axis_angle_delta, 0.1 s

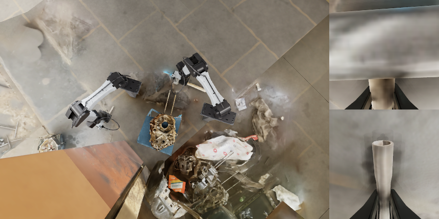R 235 -448 17, -10 2 -99, -15 -99 0, 15. L -234 45 18, 2 0 -100, -100 7 -2, 22. Camera 217 33 1542, -12 -4 -99, -32 95 0

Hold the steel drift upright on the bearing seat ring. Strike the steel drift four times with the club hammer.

right position: 0.0 0.0 0.0; gripper: 0.0
left position: -0.1 -0.2 0.1; rotation: -0.86 0.42 0.31 0.3; gripper: 0.0
